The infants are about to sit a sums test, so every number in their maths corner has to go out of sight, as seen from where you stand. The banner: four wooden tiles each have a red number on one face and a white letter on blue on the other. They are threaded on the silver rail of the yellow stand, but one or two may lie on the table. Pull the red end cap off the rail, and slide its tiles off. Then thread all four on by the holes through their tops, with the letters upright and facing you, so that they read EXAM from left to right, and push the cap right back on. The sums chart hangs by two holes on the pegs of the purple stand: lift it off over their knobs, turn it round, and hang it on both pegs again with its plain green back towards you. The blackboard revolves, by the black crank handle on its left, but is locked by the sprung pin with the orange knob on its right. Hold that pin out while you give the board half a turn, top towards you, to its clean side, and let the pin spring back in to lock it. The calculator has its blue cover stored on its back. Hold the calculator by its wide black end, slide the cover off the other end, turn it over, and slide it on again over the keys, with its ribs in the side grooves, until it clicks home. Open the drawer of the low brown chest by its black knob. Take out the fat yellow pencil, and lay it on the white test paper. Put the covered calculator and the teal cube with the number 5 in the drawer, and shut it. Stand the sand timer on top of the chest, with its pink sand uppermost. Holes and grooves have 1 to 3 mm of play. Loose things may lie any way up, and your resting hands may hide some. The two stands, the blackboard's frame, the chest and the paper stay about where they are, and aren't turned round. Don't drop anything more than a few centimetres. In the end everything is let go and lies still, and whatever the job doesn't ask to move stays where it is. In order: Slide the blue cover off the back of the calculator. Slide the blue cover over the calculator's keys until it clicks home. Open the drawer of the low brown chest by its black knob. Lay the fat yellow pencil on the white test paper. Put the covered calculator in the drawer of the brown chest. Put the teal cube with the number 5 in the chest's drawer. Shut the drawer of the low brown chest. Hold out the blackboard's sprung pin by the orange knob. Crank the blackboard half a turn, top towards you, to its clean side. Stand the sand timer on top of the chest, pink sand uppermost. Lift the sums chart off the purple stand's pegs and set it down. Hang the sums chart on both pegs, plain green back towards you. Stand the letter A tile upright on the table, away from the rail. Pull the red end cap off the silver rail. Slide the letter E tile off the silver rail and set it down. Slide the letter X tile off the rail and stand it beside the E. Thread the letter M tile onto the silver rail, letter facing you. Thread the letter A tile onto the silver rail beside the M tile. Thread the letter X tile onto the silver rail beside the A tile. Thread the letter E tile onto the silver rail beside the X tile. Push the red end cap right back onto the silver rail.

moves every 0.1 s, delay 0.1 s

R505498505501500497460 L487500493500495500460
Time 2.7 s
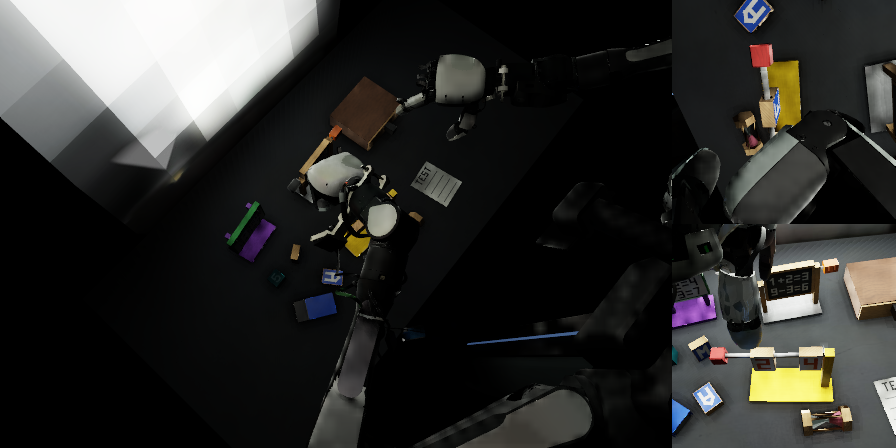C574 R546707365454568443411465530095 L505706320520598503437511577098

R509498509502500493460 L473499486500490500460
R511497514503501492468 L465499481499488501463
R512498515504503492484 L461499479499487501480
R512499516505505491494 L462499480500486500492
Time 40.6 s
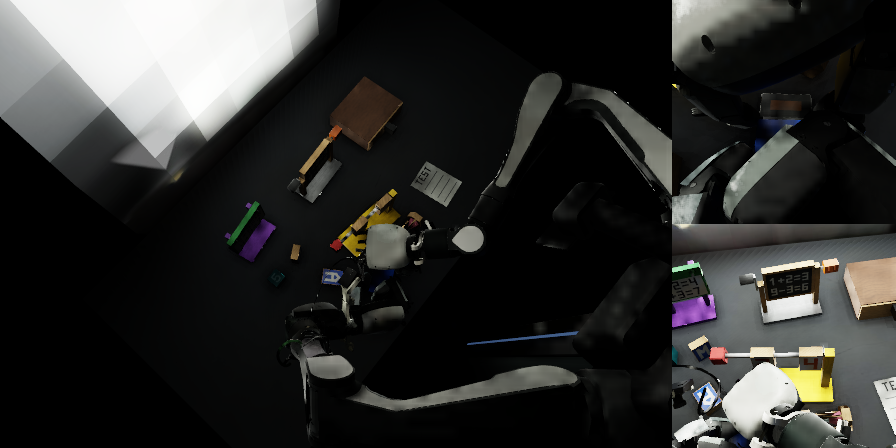C574 R526752299485583446403498525045 L523751291516567573598500479045

R501500497 L502501503
R501500496 L502500501
R501500496 L502500501
R501500496 L502501501
R501500497
R500500497
R500500497
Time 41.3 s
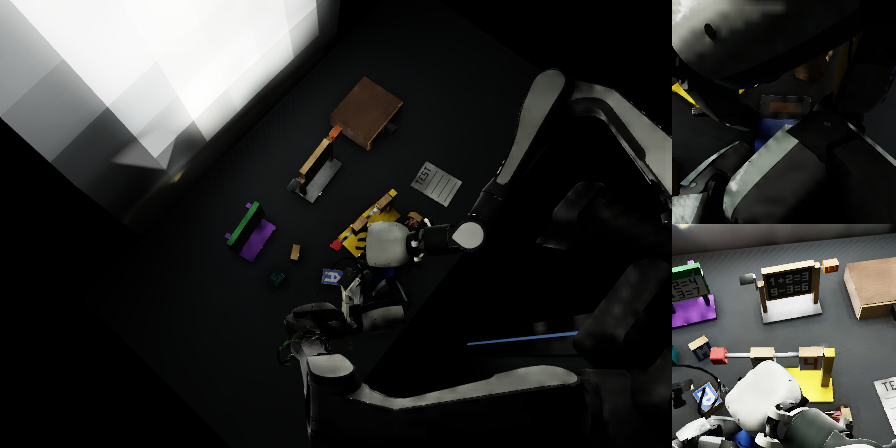C574 R526752300485583446403498525045 L523751291516566574598500480045

R500500497
R501500497
R501500497
R500500497
R500500497
R501499499499500500526 L501500500501500500523
R501497500499500500526 L501499499501500499523
R502496501499500500521 L501498498500500499519
R501495506501500500512 L500498492499502500511
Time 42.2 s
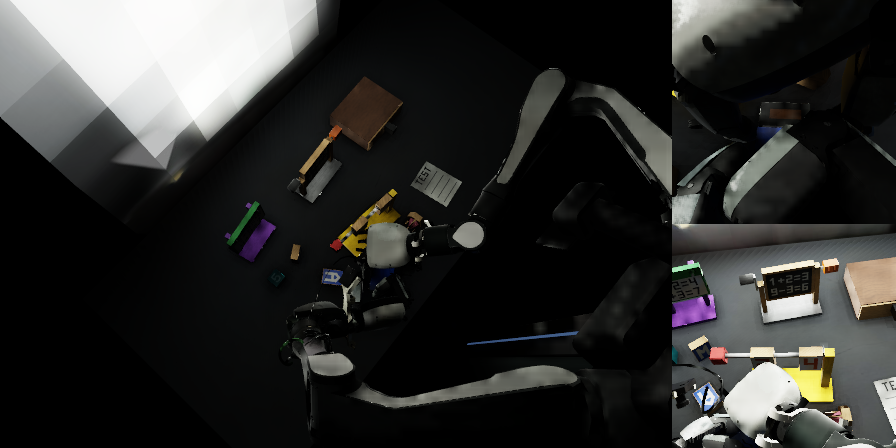C574 R527752298486581444403499524053 L524751293515564575598499481052

R499496506501501501508 L498498492499502501508
R498497506502501501506 L496498493499502501506
R498497506502501501505 L496498493499501501505
R498497506502501501505 L496498493499501501505
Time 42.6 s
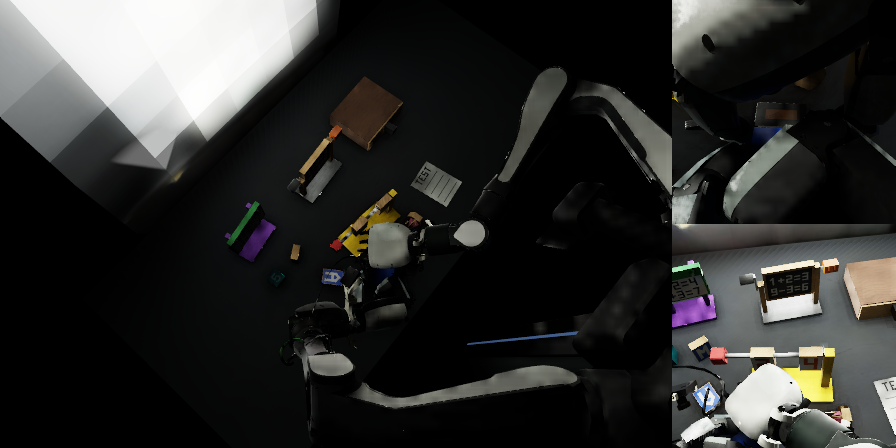C574 R528752298487581443403500523059 L525751293515564575598499481056

R497497507502502501505 L496498493499502500505
R498498507 L497499494499502500505
R498499507 L498500495
R498499505 L499500496
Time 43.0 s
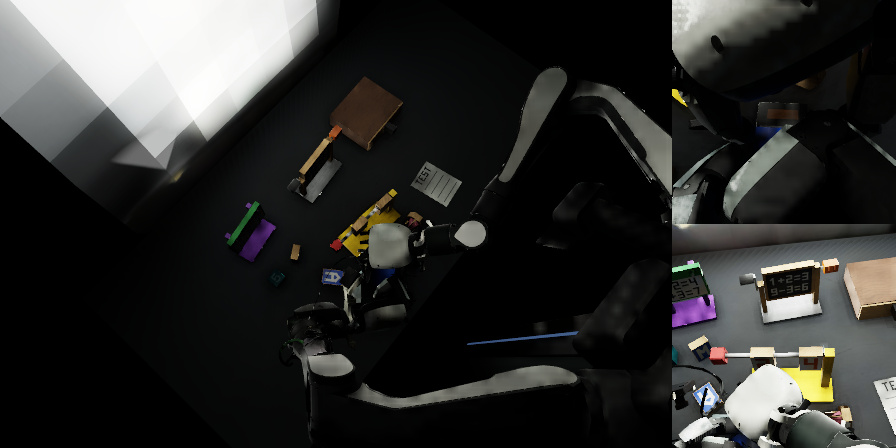C574 R528751298487581443403500523060 L524751292516564575598499480057

R499499504 L499500498
R499500503
hold
hold
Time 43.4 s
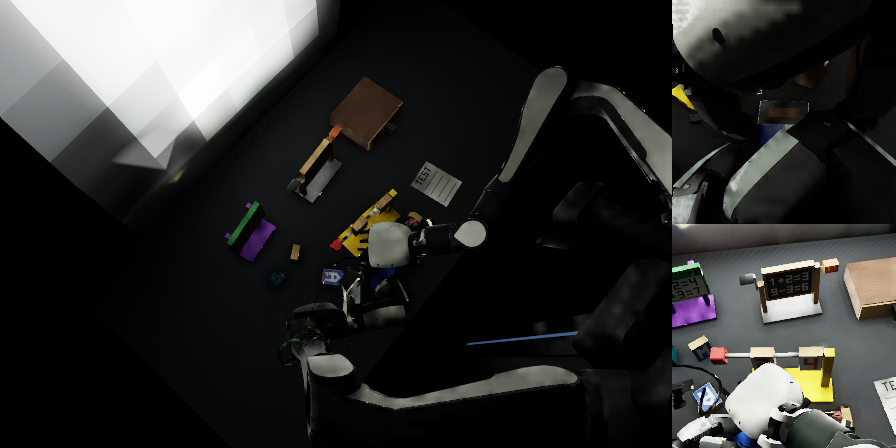C574 R528751299486581444403500524060 L524751292516565575598499480057

hold
R501486504 L499486495
R502472507 L498472489
R502461510501499502500 L491466482500502503500
R503458511502498503500 L484466477500504506500
R508462514503495504500 L479476481501507509500
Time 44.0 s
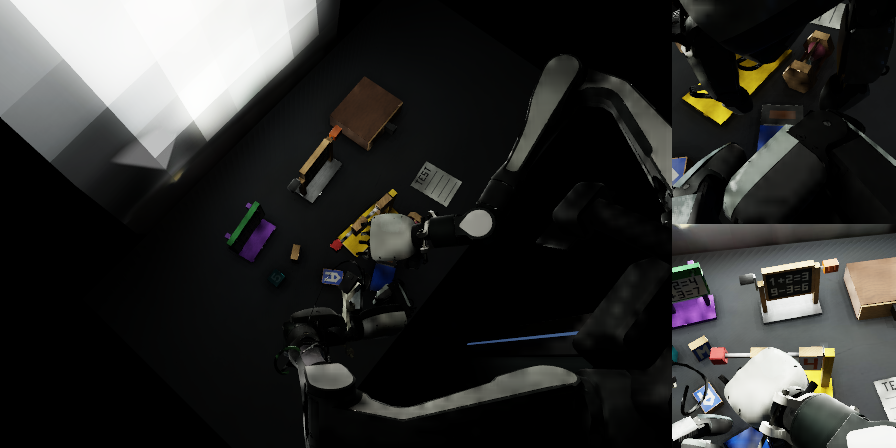C574 R528741301486582445403499522060 L523742287517565574597500478057

R510465517505492505500 L477485486502509510500
R512469518506491505500 L479490491502509510500
R509472523506492505500 L481493494502509510500
R507474528507492505500 L482493495503510509500
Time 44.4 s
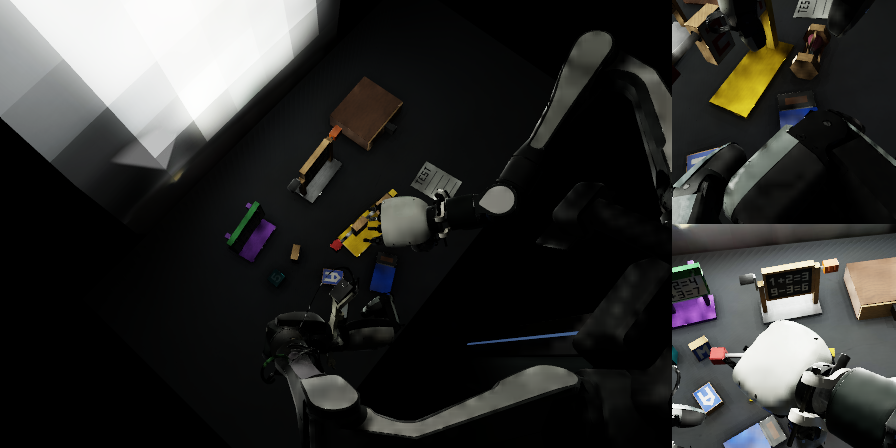C574 R531728307487586450401491511060 L516737281518566573593512466057

R505477532507492505500 L482494496503510509500
R502481535507493505500 L482494497502510509500
R500485537507494505500 L482494497503510509500
R500486538507495504500 L483494498503509509500
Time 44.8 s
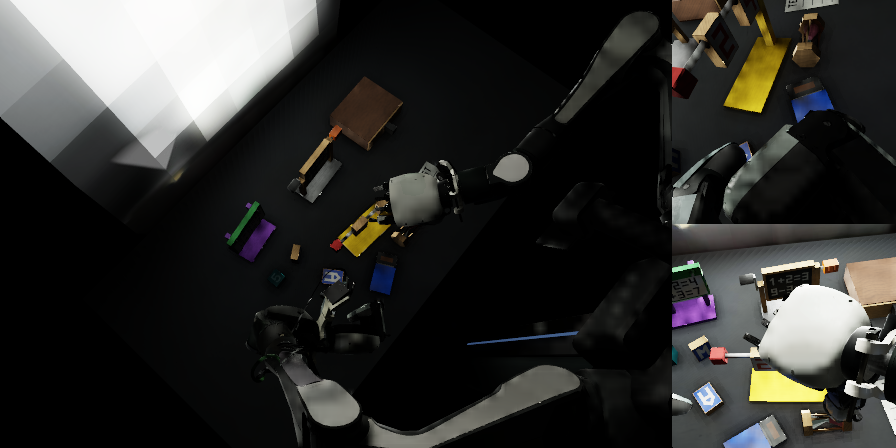C574 R532719318486589457401484498060 L510735279521566572585524453057

R499489540508494504500 L483495498503509510500
R497492542508494504500 L483495498503510509500
R497495542508494503500 L483495498503510509500
R498500542509493501500 L481495498503511510500
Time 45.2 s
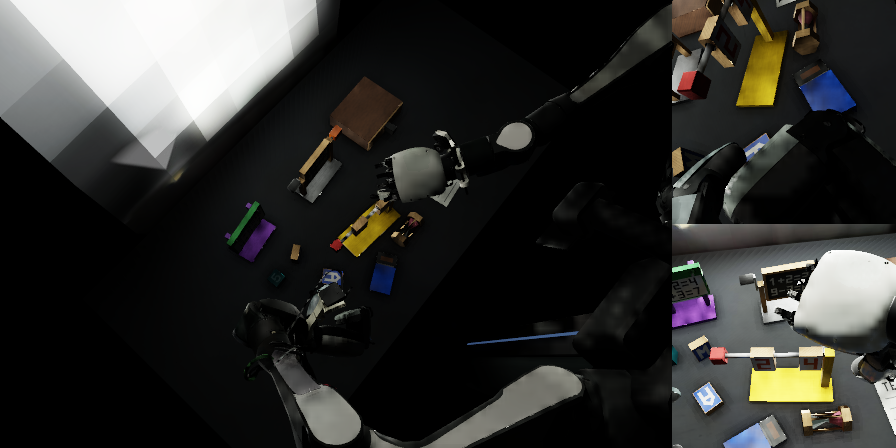C574 R532715332485593465403479486060 L504734277523567571574536443057

R499505542509491500500 L481495498504512510500
R500506532506493500500 L484495500503509508500
R500510532507491499500 L483495499503510509500
R500516534508488498500 L481495498503513511500
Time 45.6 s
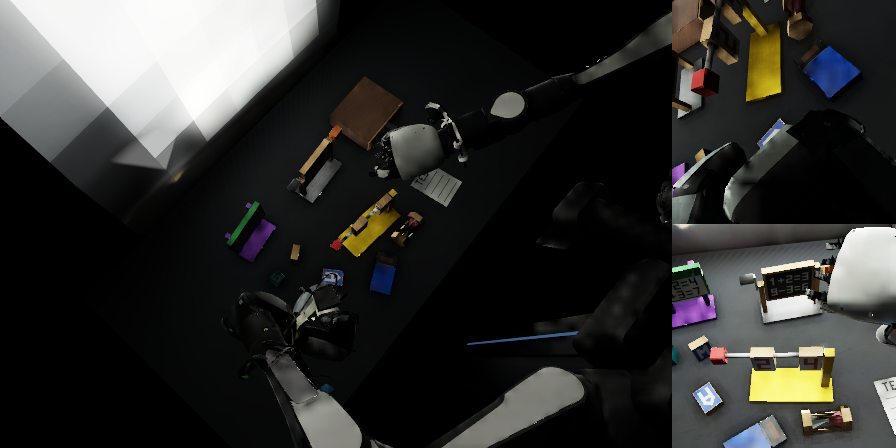C574 R531716345487596475406480472060 L497732276525567570559547434057

R501513526505492498500 L485496499502508508500
R501515527506492499500 L485496500503508508500
R501519528508487499500 L483495499504511510500
R503517523505490498500 L485496499503509508500
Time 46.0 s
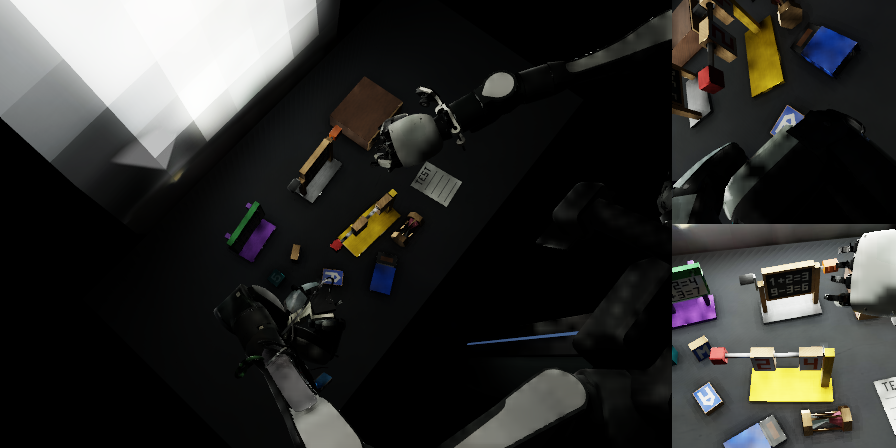C574 R531721356491598484412484456060 L491731275527568568542555428057

R502518526505491498500 L484496500503509508500
R502521529507488499500 L483496499503511510500
R502519523505490499500 L485497500502509509500
R503519525505490499500 L485495500502509508500
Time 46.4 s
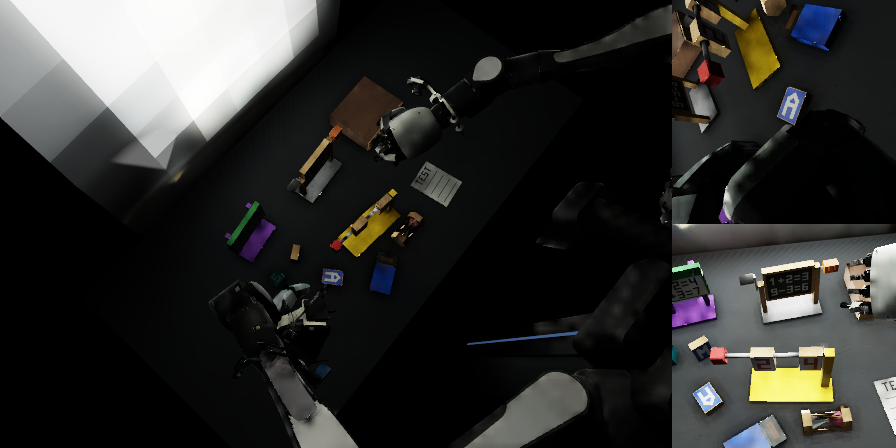C574 R531728365494599492420490441060 L484730274528570566524561425057

R503521527507487500500 L483495500502512509500
R503519522505490499500 L485496500502509508500
R504520524505490499500 L485495500502509508500
R504522527507487501500 L483494499501512510500
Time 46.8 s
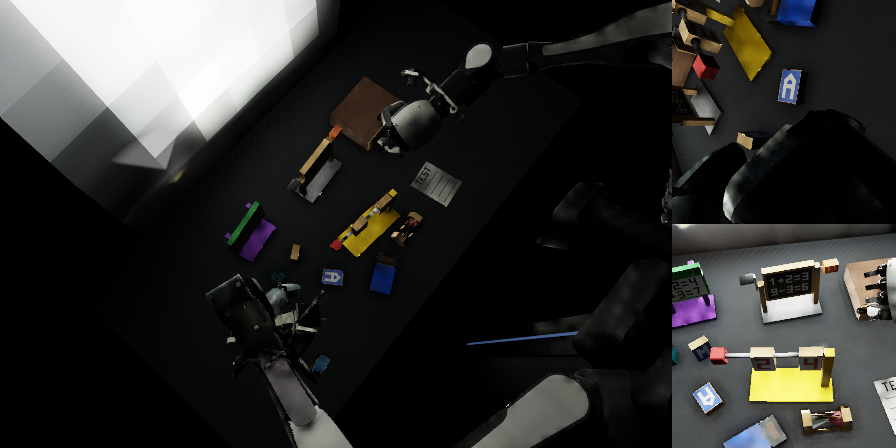C574 R532735375493600500431495428060 L478728273530572563504565424057

R504521522506490500500 L485495500501509509500
R503512513502497499500 L484494501501511509500
R501504504 L480492500500514510500
R500501498 L476491500499515513500
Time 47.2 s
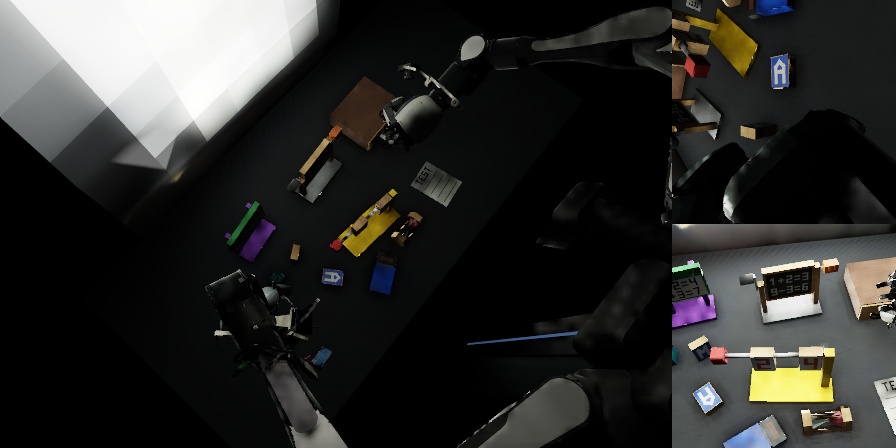C574 R534740382493600505437500422060 L470726272530576557482563425057

R500501498 L476490502499515513500
L476490502499516513500
L477490503499516512500
L477489503499516512500
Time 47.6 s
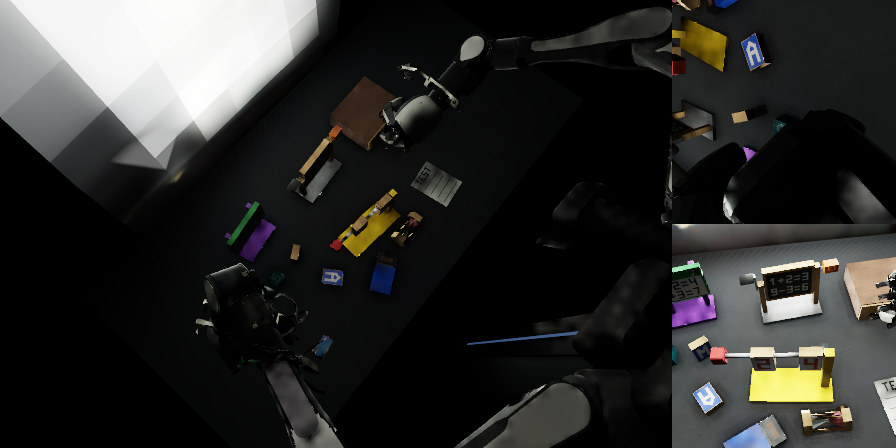C574 R533740381493600505437500422060 L461723271528582549458557429057

L476489503499516513500
L476489503499516513500
L476489502499516512500
L475488501498515512500
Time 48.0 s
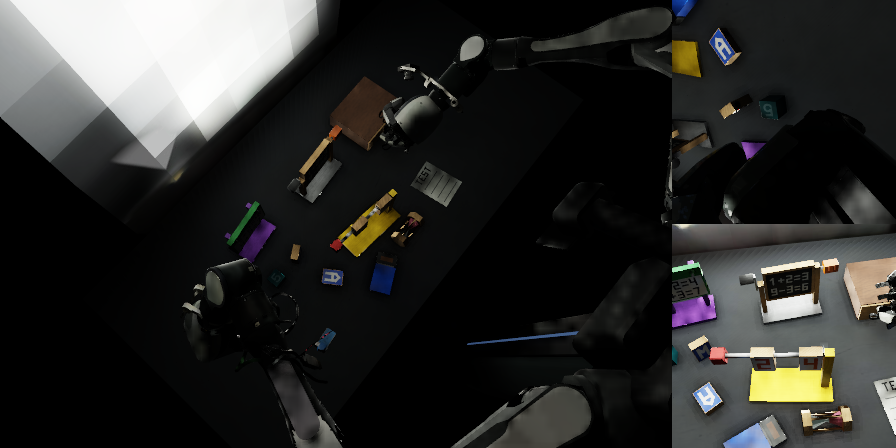C574 R533740381493600505437500422060 L452718271524588540434545440057

L475487500498515513500
L475487501498516513500
L476487501498516512500
L475487501497516512500
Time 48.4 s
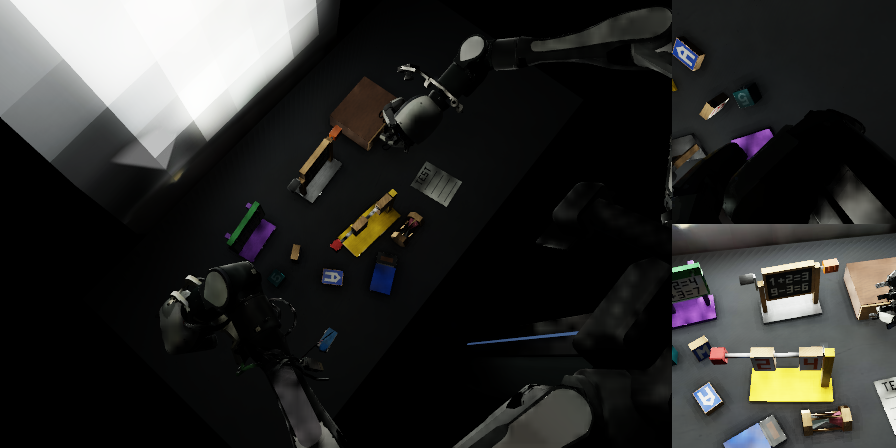C574 R533740381493600505437499422060 L441713271516594530414528458057

L475487501497516512500
L477488501498514511500
L481489500498512510500
L485491499498510508500
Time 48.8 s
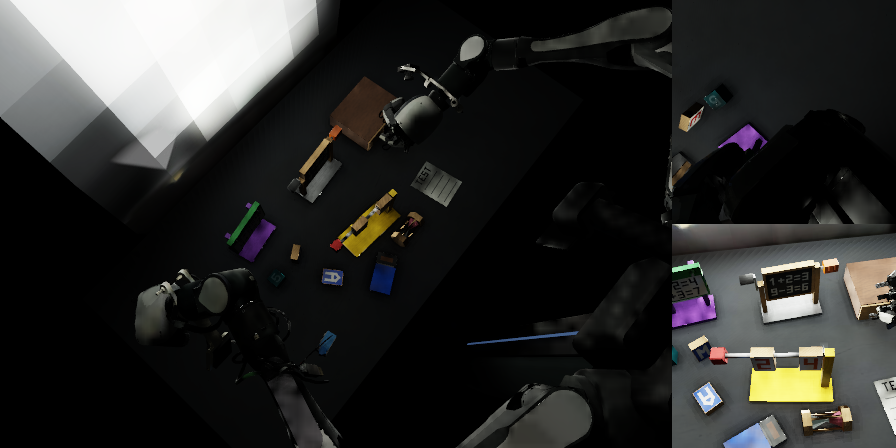C574 R533740381493600505437499422060 L433709271508597524405514473057

L492495500499506504500
L493496501500505503500
L492496501499505504500
L492495500499505504500
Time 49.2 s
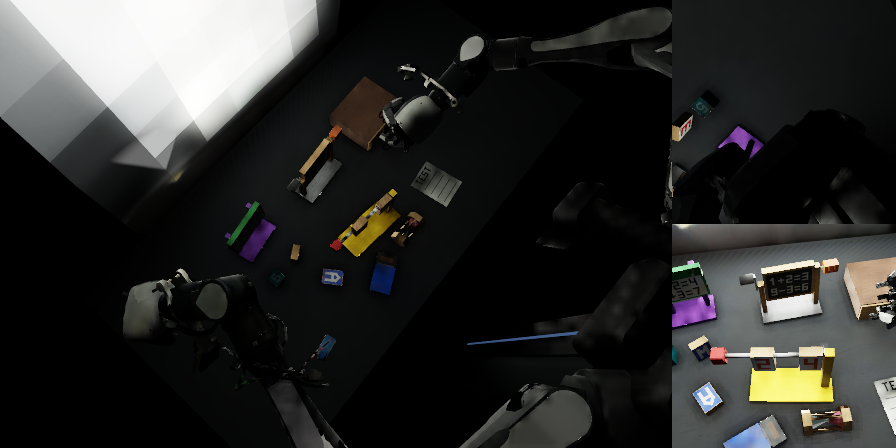C574 R533740381493600505437499422060 L429706272503598522402507483057

L493496499499505504500
L494496499499504503500
L494496499499504503500
L494497500500504503500
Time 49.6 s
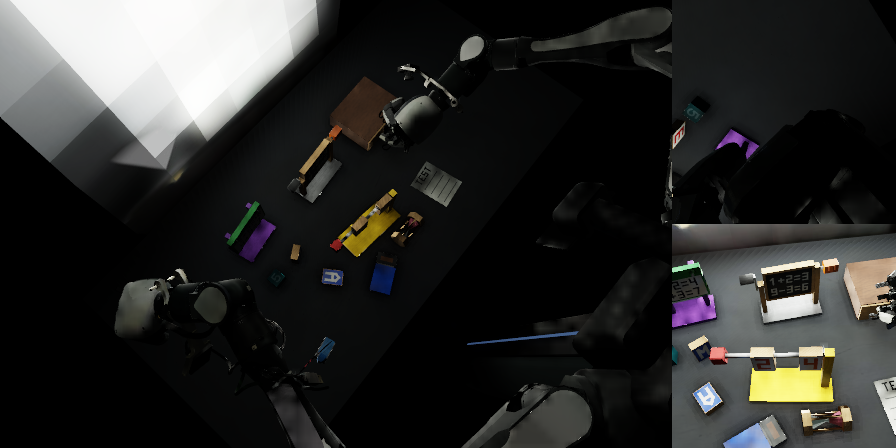C574 R533740381493600505437499422060 L427705271500598520401502488057

L496498500500503502500
hold
hold
hold
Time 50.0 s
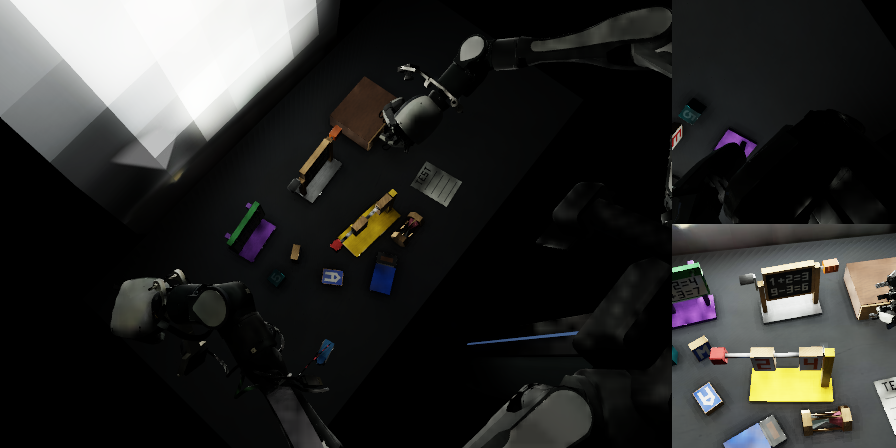C574 R533740381493600505437499422060 L425704271499598520400500491057

hold
R500507500500500500473
R500513500500500500473
R501516500501500499483
R501510500501500499494
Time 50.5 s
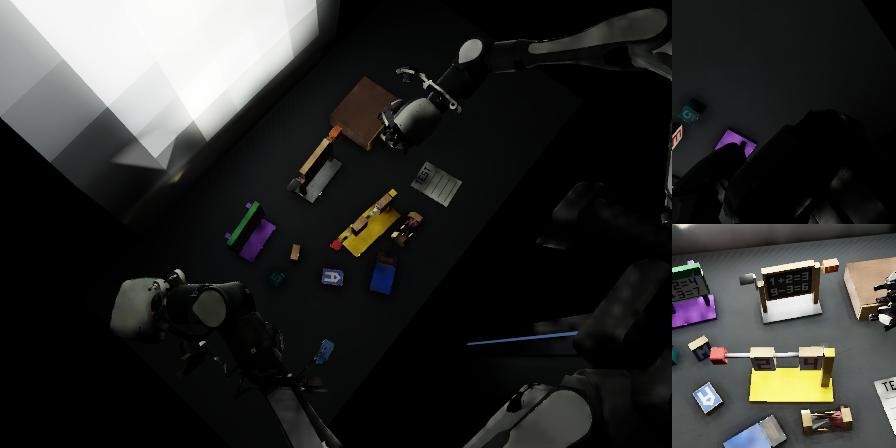C574 R533743381493600505438499422042 L425704271499598520400500492057

R500507500
R500507501
R500509502
R500509501
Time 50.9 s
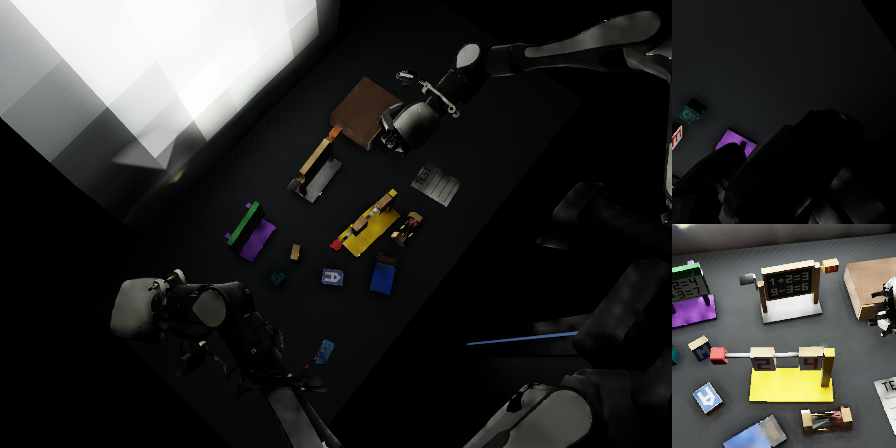C574 R533746381493600505438500422039 L425704271499598520400500492057

R500509501
R500508501
R500505501
hold
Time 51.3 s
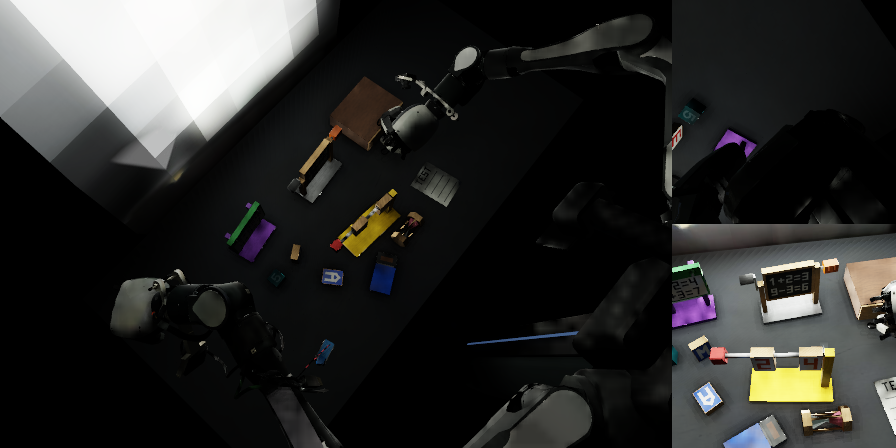C574 R533749381493600505437500422039 L425704271499598520400500492057

hold
hold
R501500500500500500463
R501500500500500500463
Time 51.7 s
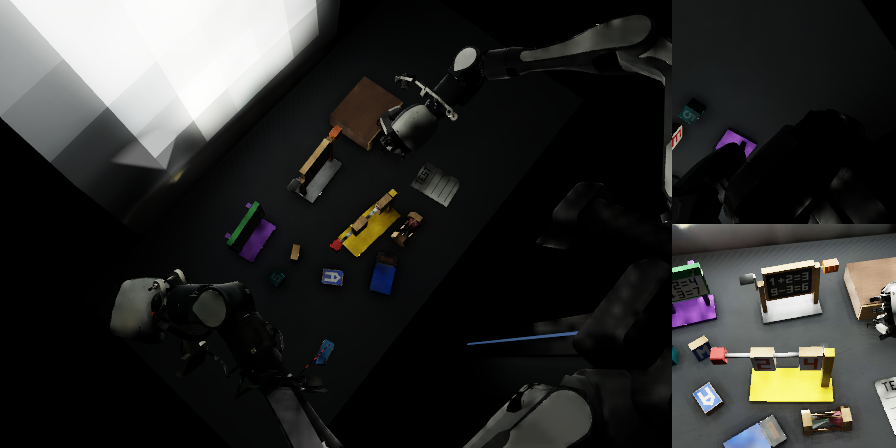C574 R533749381493600505437500422032 L425704271499598520400500492057

R500500500500500500479
R500500500500500500489
R500500500500500500489
R500500500500500500489
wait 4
R510500492
R520499484
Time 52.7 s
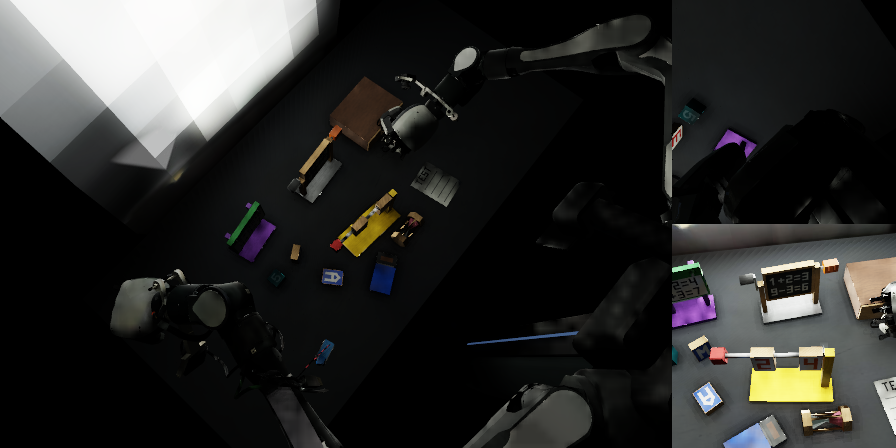C574 R533749381492600506437500422015 L425704271499598520400500492057

R527500477
R528500477
R527500478
R524500480
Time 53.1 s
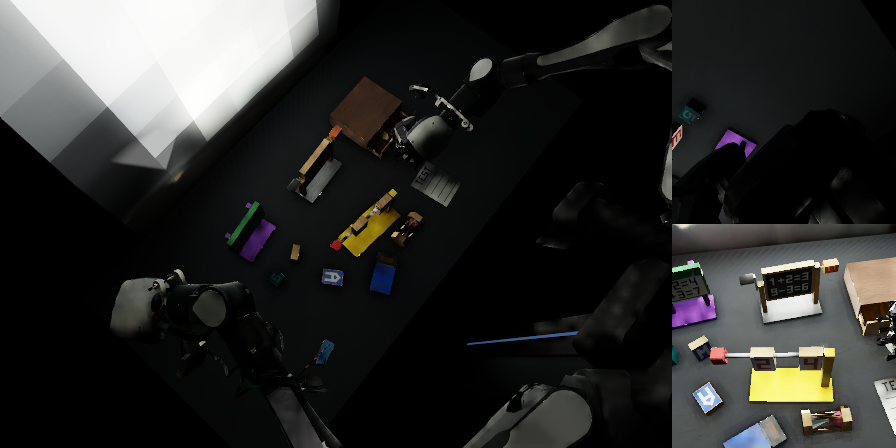C574 R542749374492600506437500422015 L425704271499598520400500492057

R519500484
R515500487
R513500488
R511500490
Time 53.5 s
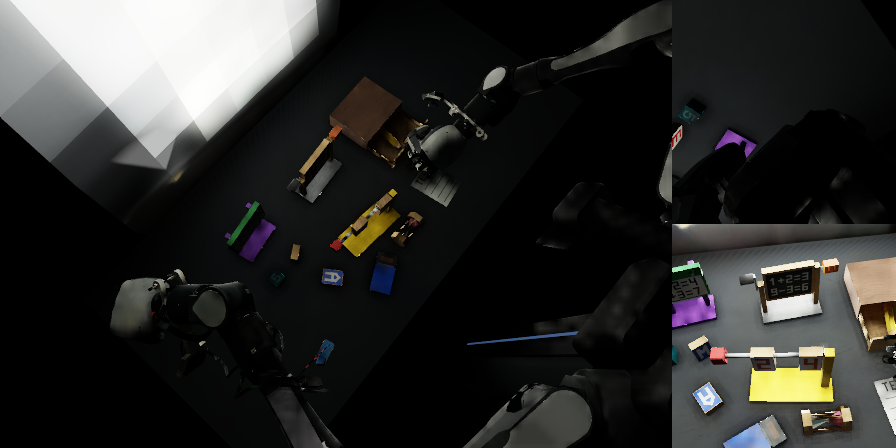C574 R548749369492600506437500422015 L425704271499598520400500492057

R509500491
R507500494
R506499494
R506499494
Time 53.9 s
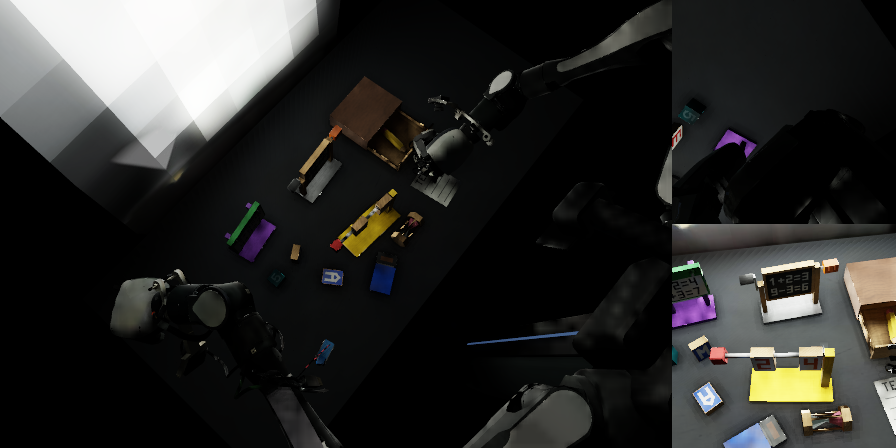C574 R551749367493600506437500422015 L425704271499598520400500492057

R507500493
R506500494
R504500496
R502499497
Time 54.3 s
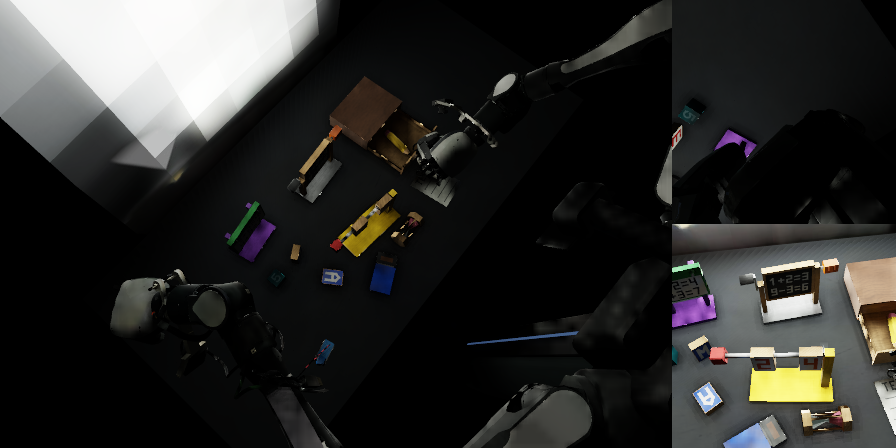C574 R553749365493600506437500422015 L425704271499598520400500492057

R501499498
R501500498
R501500498
R501500498
R501500498
hold
R500500499499499500520
R500500499499499500520
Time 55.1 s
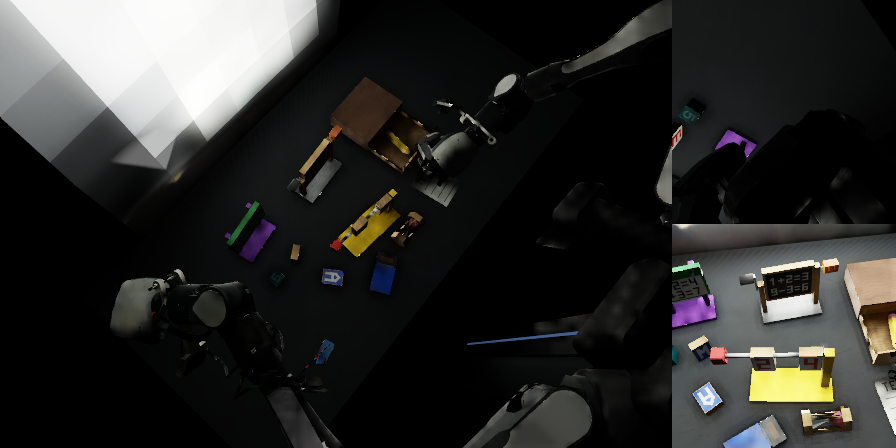C574 R553749365493600506437500422016 L425704271499598520400500492057

R500500499499500500515
R499500502501501500509
R500500502501500500507
R499500502501500500505
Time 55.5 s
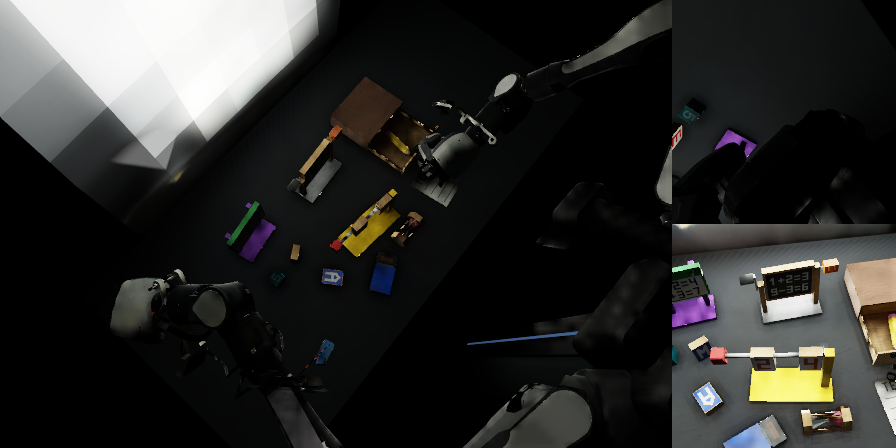C574 R554749364493600504438499422023 L425704271499598520400500492057

R499500502500500500505
hold
hold
hold
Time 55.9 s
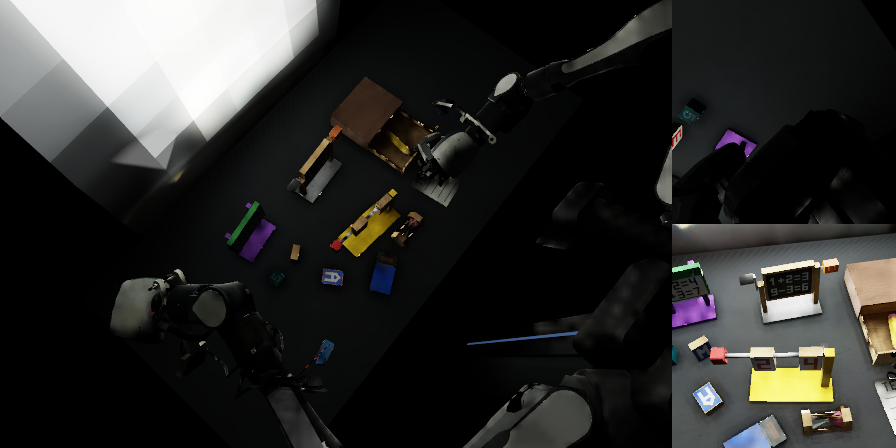C574 R554749365493600504438499422024 L425704271499598520400500492057

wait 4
R500487500500500500507
R500474499500500500507
R499464500501500501506
R500463501501501501505
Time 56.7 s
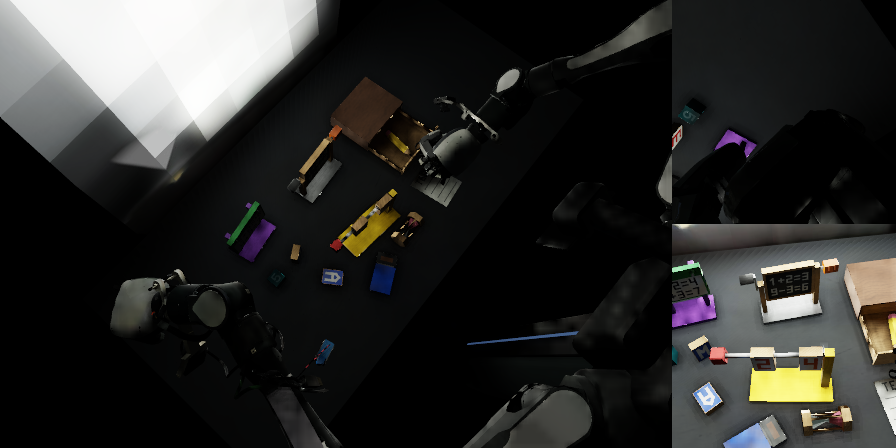C574 R554744364495600503438499421026 L425704271499598520400500492057

R495468507498502499505
R489473513494504496500
R482486520491505493500
R477498522490505492500
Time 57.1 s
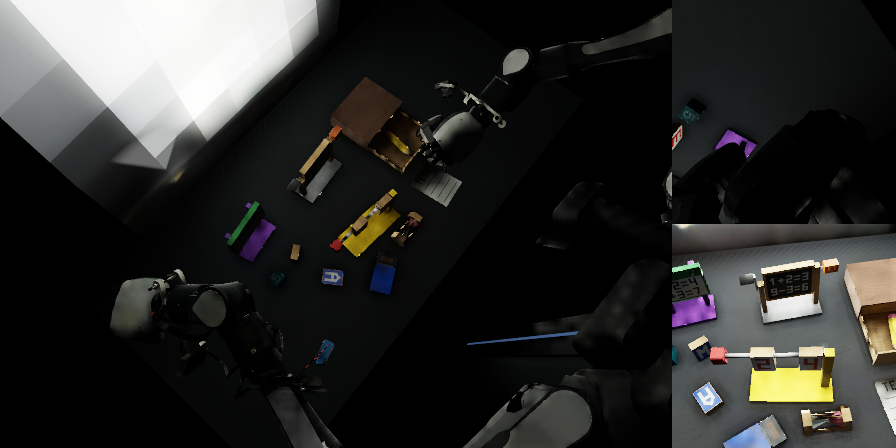C574 R552732367503600494434498425027 L425704271499598520400500492057

R482503514495502496500
R484505511495502496500
R486505508493503493500
R484505512494503493500
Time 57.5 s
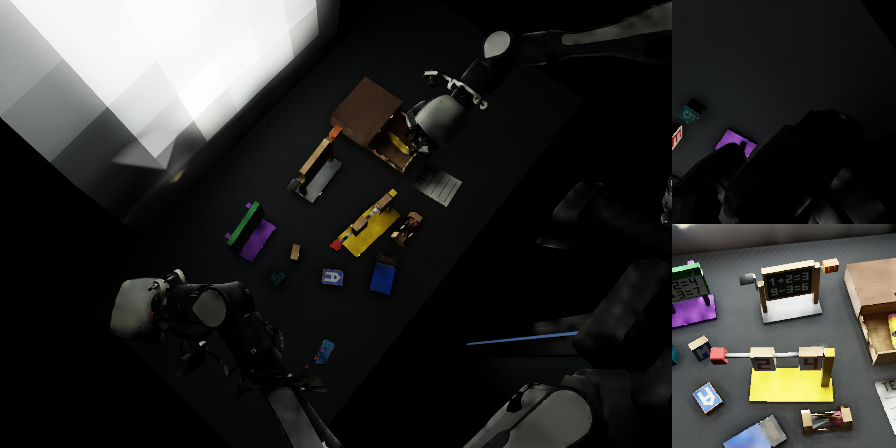C574 R547734372513598485430498429027 L425704271499598520400500492057

R488503508497502497500
R490503506497501497500
R492503504497501496500
R491503506497502497500
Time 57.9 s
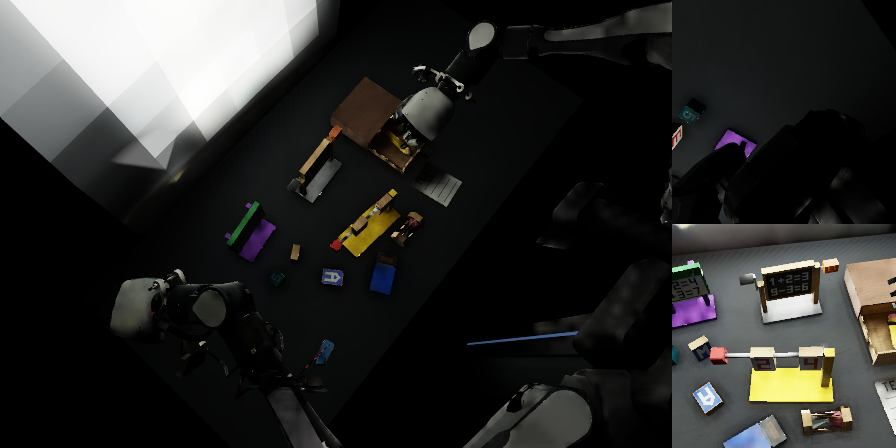C574 R544736375518596480428498430027 L425704271499598520400500492057

R491502505497502497500
R492502505497502497500
R492502504498501497500
R493503503498501497500
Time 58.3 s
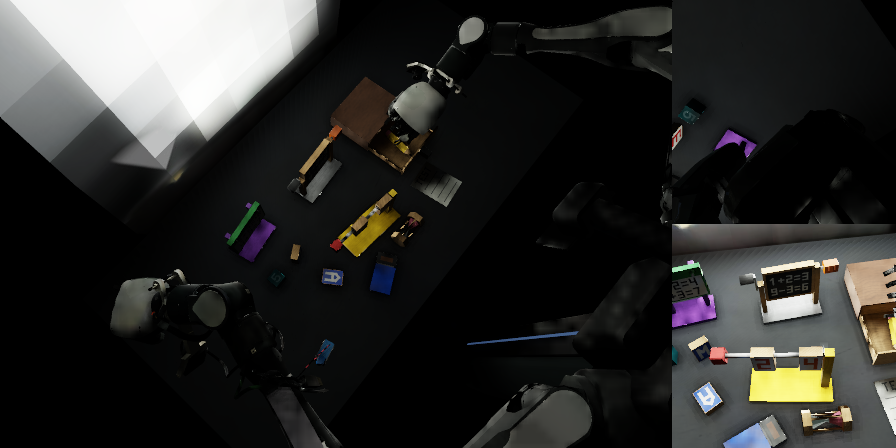C574 R541737377522594475426499433027 L425704271499598520400500492057

R495501502
R497500500
hold
hold
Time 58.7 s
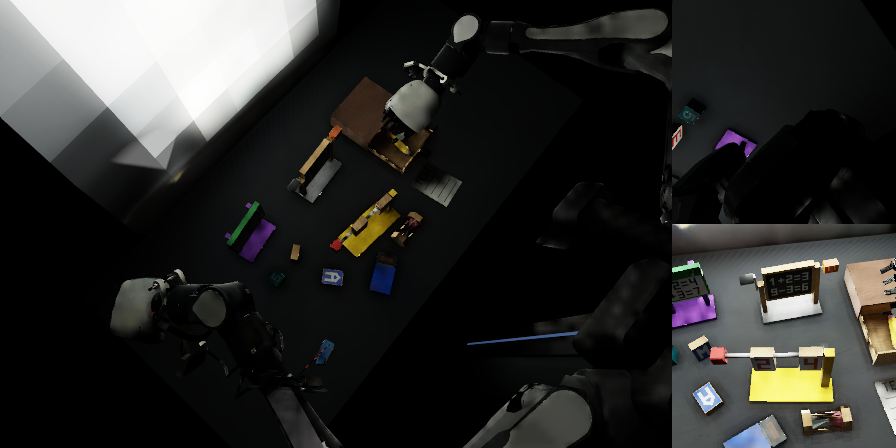C574 R540737378523594474426500433027 L425704271499598520400500492057

hold
R495508495500500500507
R491516491500500500507
R493514492500500500506
R497515494500500500505
R497514496
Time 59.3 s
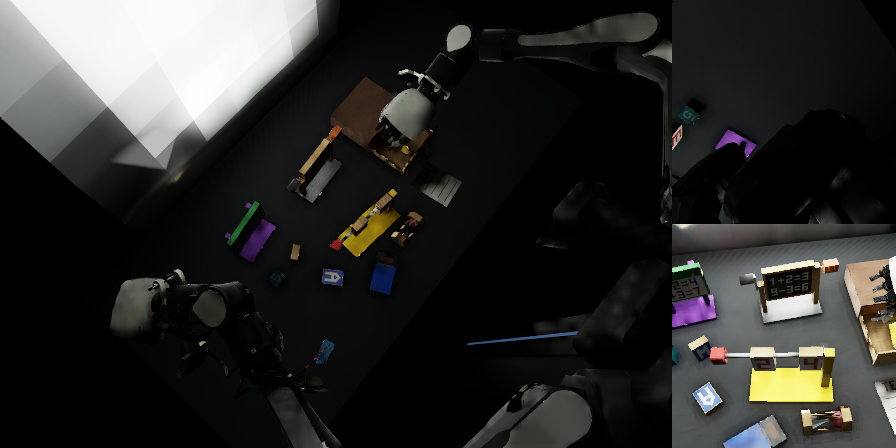C574 R537742375522594474426499432030 L425704271499598520400500492058

R500513499
R500511500
R500510499
R500510499
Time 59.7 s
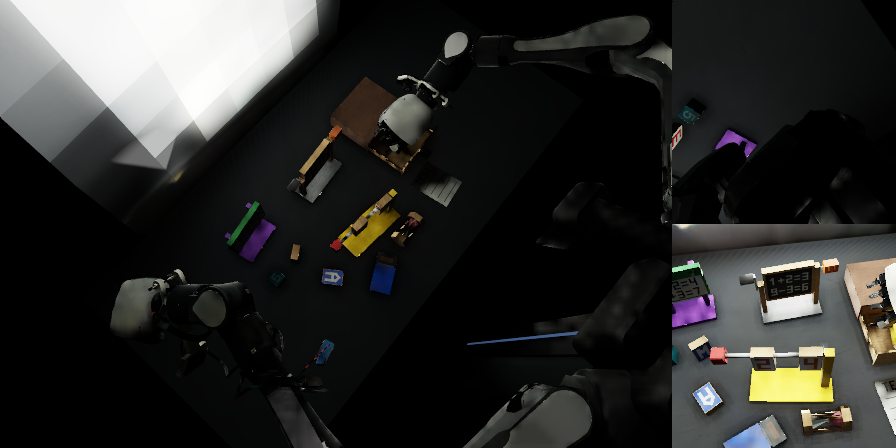C574 R537745375523594474426500433030 L425704271499598520400500492058

R500506499
R500505500
R500506500
R501509500
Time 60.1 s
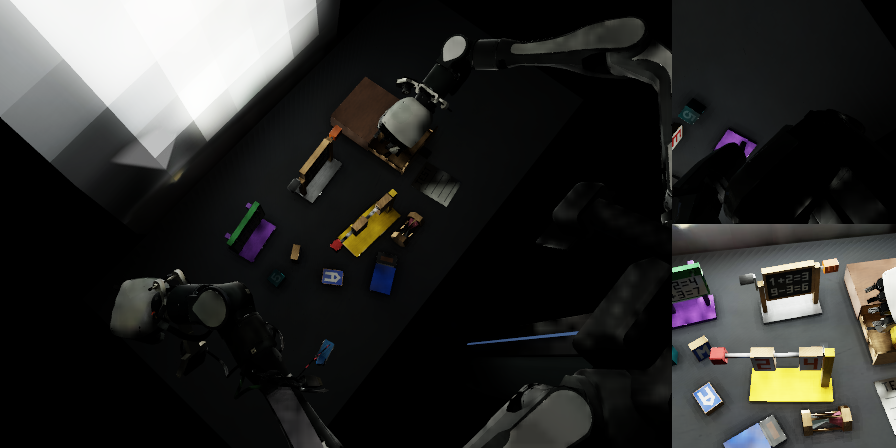C574 R537748375523594474426500433030 L425704271499598520400500492058

R500508500
R500505500
hold
hold
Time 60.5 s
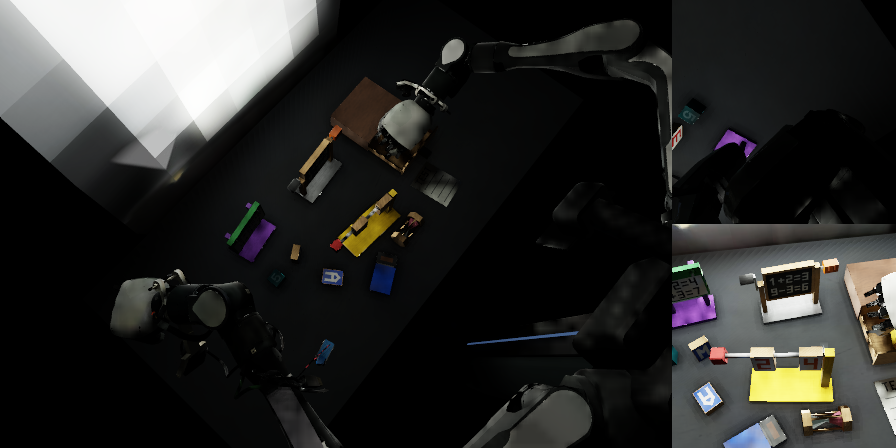C574 R538750375523594474426500433030 L425704271499598520400500492058

hold
R500501500499500500467
R500502500499500500467
R500503500500500500480
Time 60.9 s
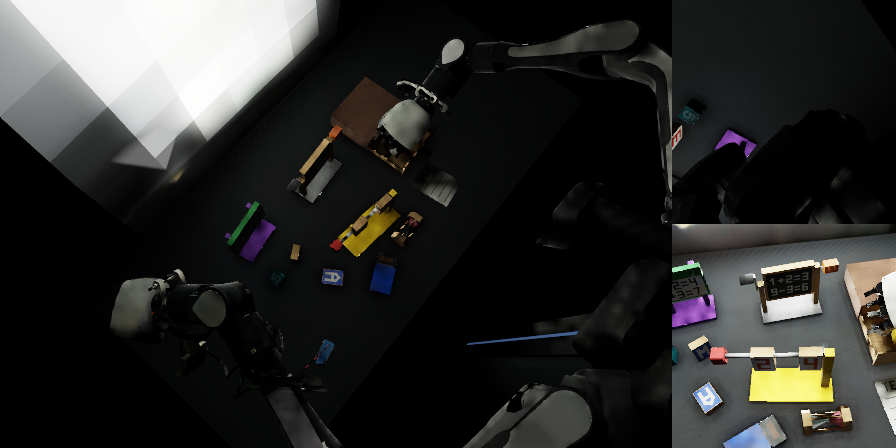C574 R537750375523594474425499433013 L425704271499598520400500492058

R500503499500500500491
R500504499500500500491
R500505499500500500491
R500504499
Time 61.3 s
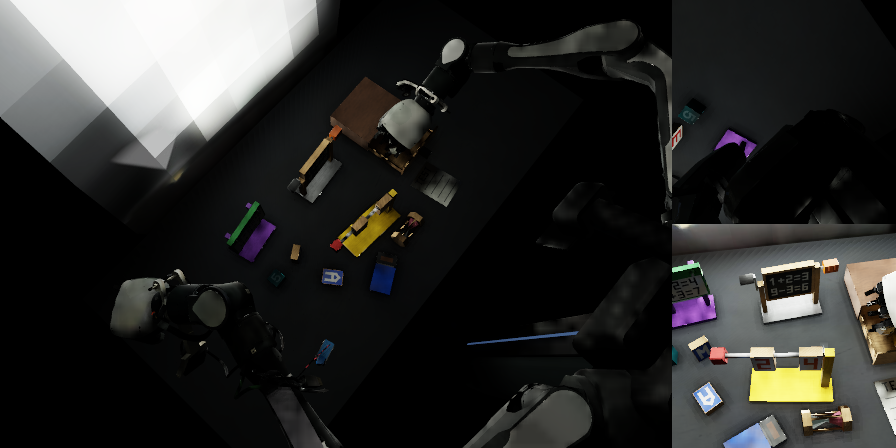C574 R537750375522594473425498434013 L425704271499598520400500492058

R501504498
R501504498
R501504498
R501504499
R501504499
R501503498
